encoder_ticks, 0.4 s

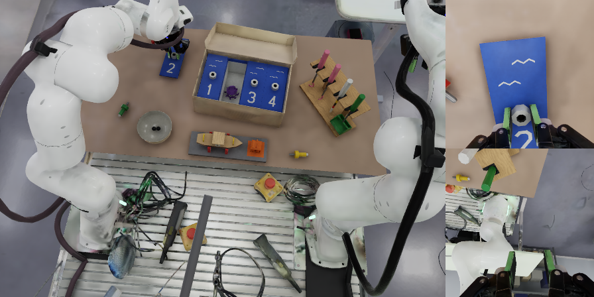R joints 4 -12 -12 -98 -14 60 -25, 345 -523 392, -47 -12 -87, 28 -96 -2, 41. L joints -18 21 1 -110 1 133 -10, 597 218 22, 0 1 -100, -12 -99 -1, 25. Camera -248 -25 1162, 37 1 -93, 8 -100 1
2089,1908,1914,933,1894,2731,1758,41,1839,2288,2059,801,2064,3556,1934,25

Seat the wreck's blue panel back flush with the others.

2089,1908,1914,933,1894,2731,1758,40,1839,2244,2057,819,2064,3493,1934,0
